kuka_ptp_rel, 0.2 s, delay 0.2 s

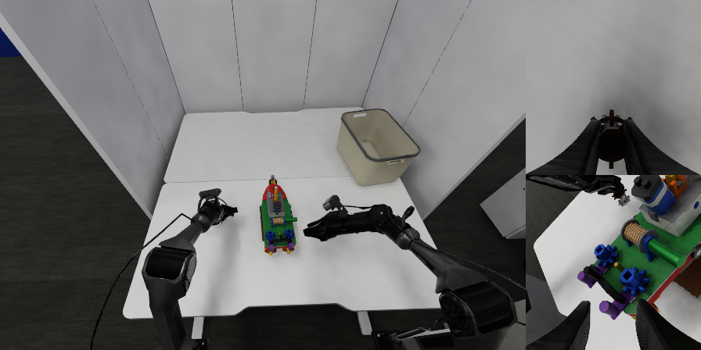R joints 11 91 -59 63 55 -60, 310 -75 228, 18 81 -56, 68 -51 -52, 35. L joints -10 112 -73 21 29 -39, 465 260 89, 48 10 -87, 18 -98 -1, 18. Camera -45 70 929, 65 0 -76, -3 -100 -3

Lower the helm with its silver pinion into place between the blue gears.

R: GRIP(35.1)
L: PTP_REL {A1 -4.75, A2 -4.22, A3 -1.22, A4 -3.28, A5 4.77, A6 6.08}
L: GRIP(0.3)
